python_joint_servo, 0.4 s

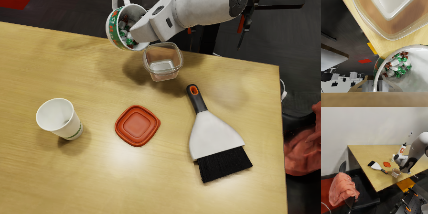R joints 32 47 -51 -133 -29 139 0, 360 -288 153, -50 -68 -54, 81 -59 -1, 6. Camera 862 -252 552, -47 0 -89, 2 100 -1
arm.servo_j([0.550, 0.813, -0.886, -2.326, -0.497, 2.430, 0.008])
arm.gripper.move(0.006)

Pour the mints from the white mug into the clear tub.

arm.servo_j([0.637, 0.850, -0.928, -2.374, -0.573, 2.468, 0.066])
arm.gripper.move(0.000)
